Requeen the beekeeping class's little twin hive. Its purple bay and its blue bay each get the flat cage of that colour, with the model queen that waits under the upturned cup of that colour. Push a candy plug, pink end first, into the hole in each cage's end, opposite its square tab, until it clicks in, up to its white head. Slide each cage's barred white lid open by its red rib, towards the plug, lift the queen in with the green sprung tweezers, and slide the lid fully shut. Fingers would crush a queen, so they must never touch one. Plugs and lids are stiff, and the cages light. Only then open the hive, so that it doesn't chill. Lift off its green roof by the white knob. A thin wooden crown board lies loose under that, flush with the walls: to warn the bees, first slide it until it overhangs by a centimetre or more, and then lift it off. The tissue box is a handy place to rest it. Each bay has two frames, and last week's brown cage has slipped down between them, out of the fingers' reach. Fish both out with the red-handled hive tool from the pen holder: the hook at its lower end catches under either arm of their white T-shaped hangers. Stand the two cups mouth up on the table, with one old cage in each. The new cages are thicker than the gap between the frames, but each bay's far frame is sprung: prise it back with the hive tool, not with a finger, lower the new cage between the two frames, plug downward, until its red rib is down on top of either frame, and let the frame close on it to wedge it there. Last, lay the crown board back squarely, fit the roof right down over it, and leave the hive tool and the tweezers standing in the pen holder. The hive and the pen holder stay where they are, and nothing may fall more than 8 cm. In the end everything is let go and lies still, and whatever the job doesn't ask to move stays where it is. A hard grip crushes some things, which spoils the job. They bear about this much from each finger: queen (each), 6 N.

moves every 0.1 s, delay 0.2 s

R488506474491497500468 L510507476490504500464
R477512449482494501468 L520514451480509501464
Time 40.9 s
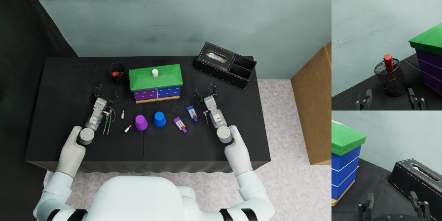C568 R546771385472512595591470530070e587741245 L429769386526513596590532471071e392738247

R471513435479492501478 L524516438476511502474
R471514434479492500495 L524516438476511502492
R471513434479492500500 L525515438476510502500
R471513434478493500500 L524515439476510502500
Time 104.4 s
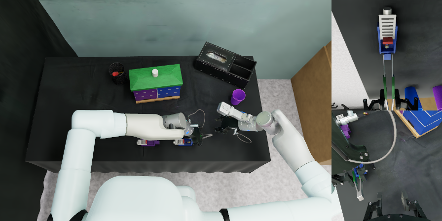C568 R555765336441577526539500592037e618688247 L538772326549587504491500600018e432688310

L439507531498475501500
L438507533499474501500
L438507533500475500500
L438507534501475499500
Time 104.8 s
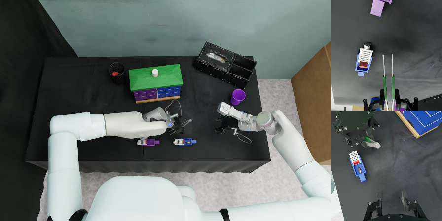C568 R555765336441577526539500592037e618688247 L512775341541589520456500590018e414692306

L437507534501474499500
L446506529501478498500
L454505524502482498500
L466504517501487498500
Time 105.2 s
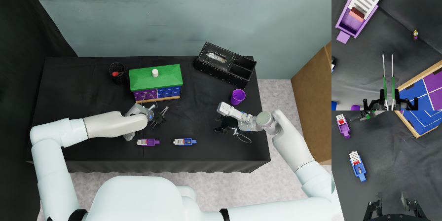C568 R555765336441577526539500592037e618688247 L489777355533588535428499570018e401695301

L476503512500490499500
L488501507500495499500
L496500503
hold
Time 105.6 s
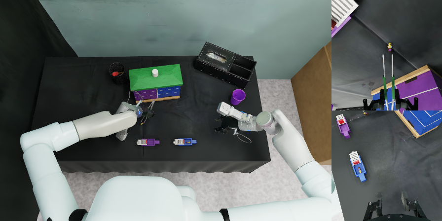C568 R555765336441577526539500592037e618688247 L478778360529587540419500559018e395696297

hold
hold
L499504500
L499508500
L498508499
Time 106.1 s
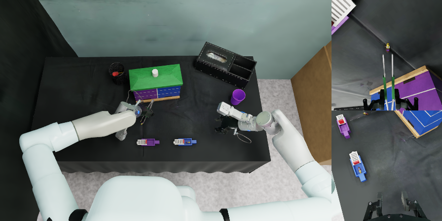C568 R555765336441577526539500592037e618688247 L478779361529587540419500559018e395697297

L499508499
L500508499
L500506499
L501505499
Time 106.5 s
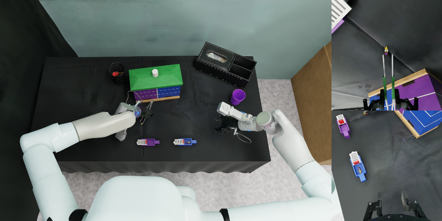C568 R555765336441577526539500592037e618688247 L478781361529587540419500559018e395698297

L501506499
L501505498
L501503498
L501501500500500500490
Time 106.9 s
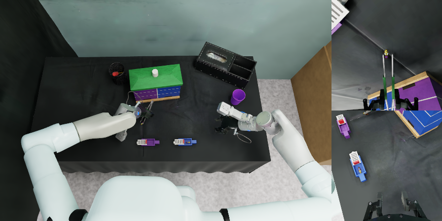C568 R555765336441577526539500592037e618688247 L477783361529587540419500559018e395698297

hold
L501501499500500500493
L500500499500500500494
L500500499500500500494
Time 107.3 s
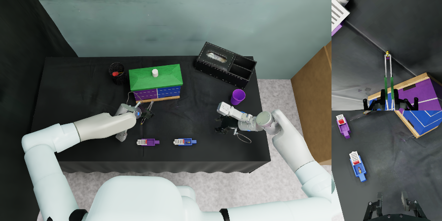C568 R555765336441577526539500592037e618688247 L478783361529587540419500559016e395698297

L500500499500500500494
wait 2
L500499500
L500497500
L500489500
L500481501
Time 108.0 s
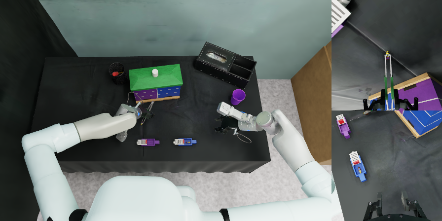C568 R555765336441577526539500592037e618688247 L478783360529587540419500559016e395698297

L503471498500504501490
L505465492500508501490
L514470478500518501490
L519478466499526502490
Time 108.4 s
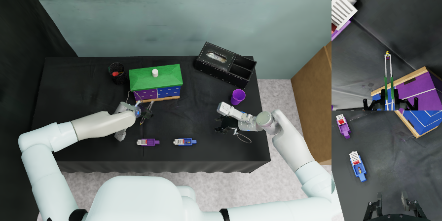C568 R555765336441577526539500592037e618688247 L479775358530588537422500563016e394694297

L520489458498530502490
L520494459499531501490
L519502457500531500490
L521505457500531499490
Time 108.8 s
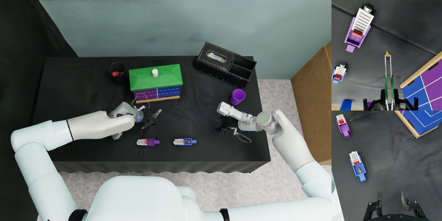C568 R555765336441577526539500592037e618688247 L487769342541589521454500589016e393688297

L518509462500527498490
L514511471501522498490
L509511479500515498490
L508508484500511499490
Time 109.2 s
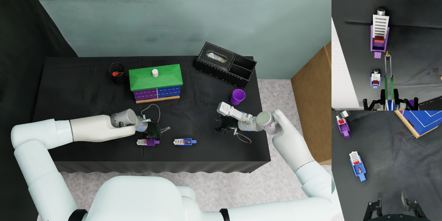C568 R555765336441577526539500592037e618688247 L494773327549587504491500600016e394685299

L503504494501505500490
L501501498
hold
hold
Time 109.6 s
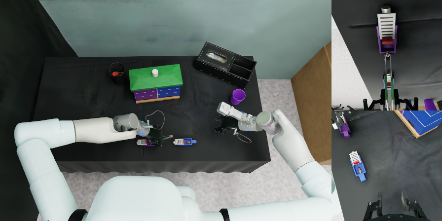C568 R555765336441577526539500592037e618688247 L496775323550587500500500600016e396685300

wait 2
L500503501
L500508501
L499511500
L498512499
L498511500
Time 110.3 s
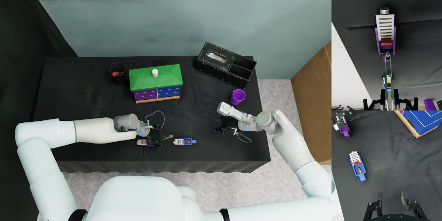C568 R555765336441577526539500592037e618688247 L496777323550587500500499600016e396685300

L499509500
L499507500
L499507500
L499508500
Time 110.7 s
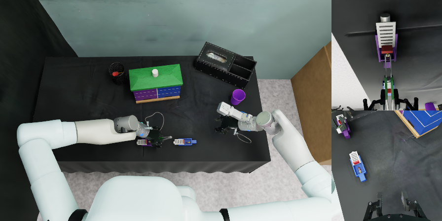C568 R555765336441577526539500592037e618688247 L495780323550587500500499600016e396687300

L499508500
L500505500
L500502500
L500500500499500500509
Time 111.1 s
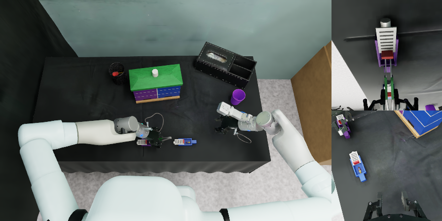C568 R555765336441577526539500592037e618688247 L495783323549587500500499600016e397688300

hold
hold
hold
hold
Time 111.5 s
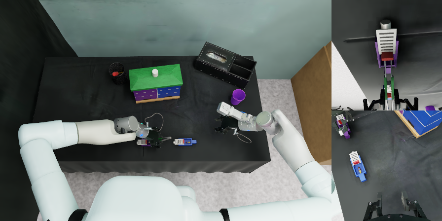C568 R555765336441577526539500592037e618689247 L494783323549587500500500600017e397688300

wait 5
R487512491500491503500 L504492500500500500509
R474524481501483506500 L507483500
R468534475500481507500 L507474501
R469535475500481507500 L505470501
R472530478500484507500 L476484507496493505500
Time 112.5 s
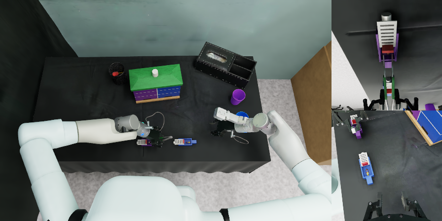C568 R547772330432572515521500598037e617692251 L496777323549587499500501600018e396686300

R476526481500487506500 L449499514492487510500
R483519486500490504500 L434509518491484513500
R488514490500493503500 L433510519492484513500
R495507496500497502500 L433511518492484514500
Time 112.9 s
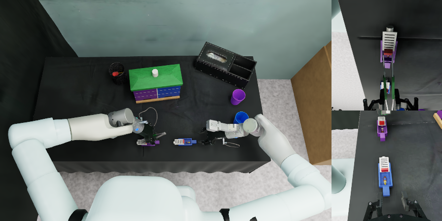C568 R537781323425566502502499600037e614698257 L481775327540592497486509599018e392681298

R499504498 L433511518492484514500
L434511517494484514500
L433511517495483514500
L434511516495483514500
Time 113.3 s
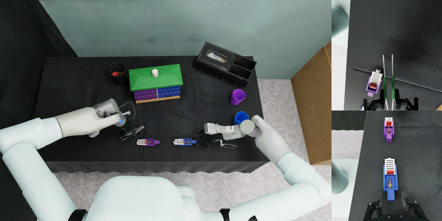C568 R536783322423564500499499600037e613699259 L455779333522597493462515591018e388678294

L434510516495483514500
L434511516496483514500
L433511516497483515500e506494505
L434513515497483515500e509496507
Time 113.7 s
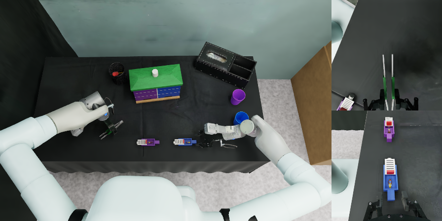C568 R536783322423564500499499600037e613700259 L429783340505599490440511579018e387677294

L433513516498484516500
L458515510500490510500
L482518502500496504500
L497519499e508507506
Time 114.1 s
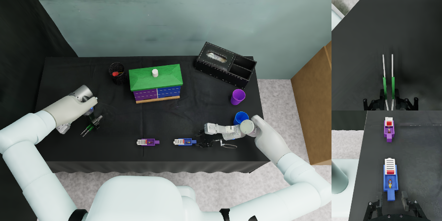C568 R536783322423564500499499600037e613700259 L406789346489599487424500564018e390678296

L499518500e509507506
L497511499
L498505498
hold
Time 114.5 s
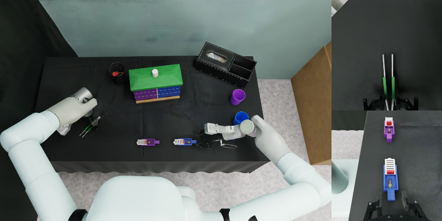C568 R536783322423564500499499600037e613700259 L406795345489599487423500564018e392681297

hold
hold
R496509500 L499500500500500500518
R493517500 L499500500500500500518
R493520498 L499500500500500500512
